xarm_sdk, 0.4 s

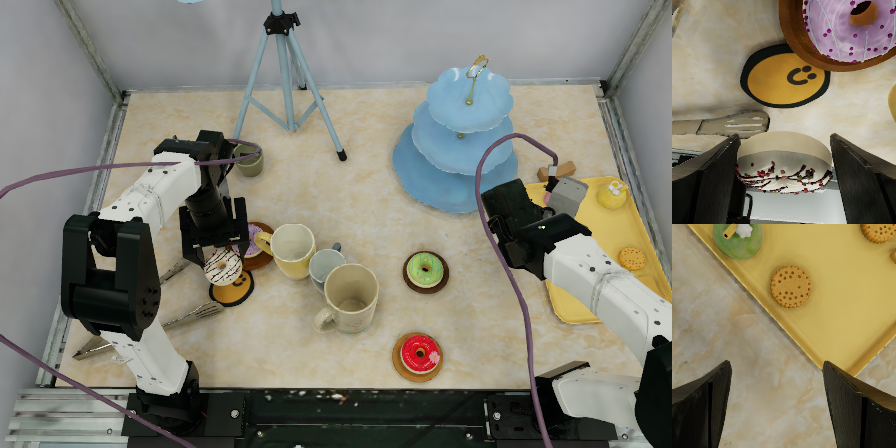R 256 -308 113, 49 -53 -69, -60 -78 16, 66. L 260 257 83, -5 1 -100, 22 -98 -2, 66. Camera -172 9 979, 49 4 -87, 1 -100 -4
right.set_servo_cartesian([256.2, -308.1, 113.4, 166.7, -44.5, -28.4])
right.set_gripper_position(628)
left.set_servo_cartesian([260.0, 257.5, 83.4, -178.9, 2.9, 12.6])
left.set_gripper_position(628)

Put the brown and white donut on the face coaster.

right.set_servo_cartesian([314.8, -326.5, 115.0, 169.4, -60.8, -33.1])
right.set_gripper_position(629)
left.set_gripper_position(600)
